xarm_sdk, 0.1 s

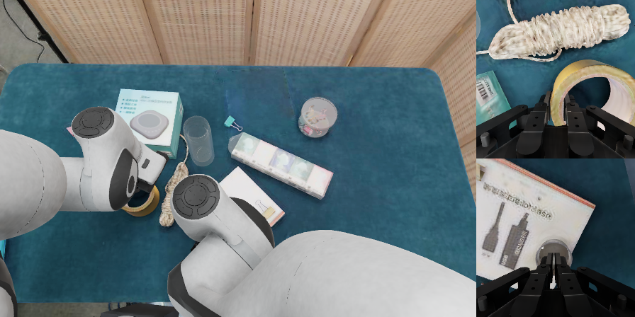R 278 77 76, -1 1 -100, -96 28 2, 3. L 401 268 43, 0 0 -100, -95 31 0, 14. Camera 177 11 835, 36 2 -93, 10 -100 2
right.set_servo_cartesian([277.7, 77.0, 76.2, 179.1, 0.2, -106.2])
right.set_gripper_position(29)
left.set_servo_cartesian([400.5, 268.1, 42.8, -180.0, -0.2, -107.8])
left.set_gripper_position(138)

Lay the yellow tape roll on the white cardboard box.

right.set_servo_cartesian([295.5, 78.7, 130.7, 179.7, -0.2, -104.3])
right.set_gripper_position(1)
left.set_servo_cartesian([399.3, 270.1, 63.1, -180.0, -0.2, -107.7])
left.set_gripper_position(0)
